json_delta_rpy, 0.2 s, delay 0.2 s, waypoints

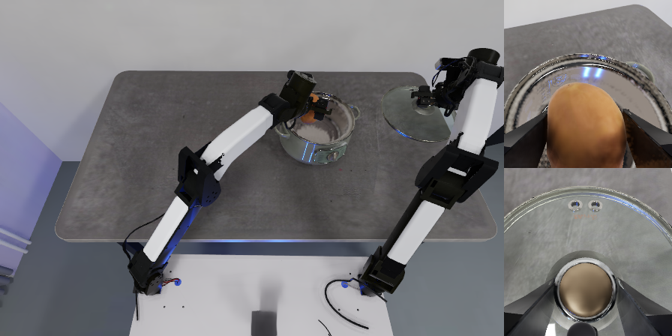R 478 -501 229, 55 -5 -83, -10 -100 -1, 45. L 486 -154 212, 65 -50 -57, -50 -85 17, 59. Camera -133 31 834, 53 -1 -85, 0 -100 1

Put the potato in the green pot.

{"right": {"position": {"x": 0.2, "y": -0.2, "z": 0.8}, "rotation": {"roll": -0.3, "pitch": -0.3, "yaw": 0.2}, "grip": 0.00}, "left": {"position": {"x": 10.1, "y": -30.0, "z": -40.0}, "rotation": {"roll": 1.2, "pitch": -2.3, "yaw": -3.8}, "grip": 0.22}}
